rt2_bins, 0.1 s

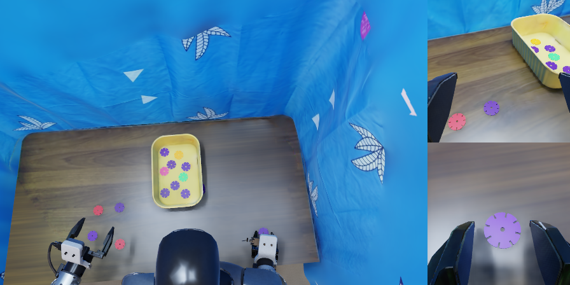R 121 -190 21, 78 -12 -62, -16 -99 0, 43. L 155 285 180, 91 -32 -27, -33 -94 2, 82. Camera 75 -44 1091, 32 0 -95, -4 -100 -1

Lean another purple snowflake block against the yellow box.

0 128 128 125 128 128 128 119 128 128 128 128 128 128 0
